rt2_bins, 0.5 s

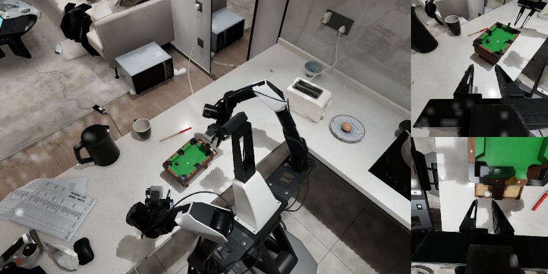R 299 -71 125, -1 34 -94, 100 3 0, 27. L 260 278 190, 60 -69 -41, -75 -66 1, 42. Camera -158 469 1154, 41 -42 -81, -72 -69 0

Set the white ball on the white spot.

0 130 130 123 128 128 128 184 128 128 128 128 128 128 150
